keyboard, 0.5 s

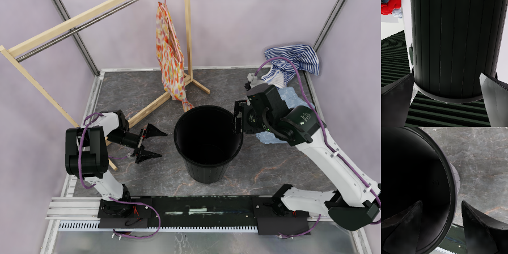R 137 661 389, -33 71 62, 94 25 21, 50. L -143 790 377, 92 36 -18, 18 4 98, 84. Camera 963, -3 87 50, 100 4 0

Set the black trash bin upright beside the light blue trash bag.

R> a2 f27 w2 x5
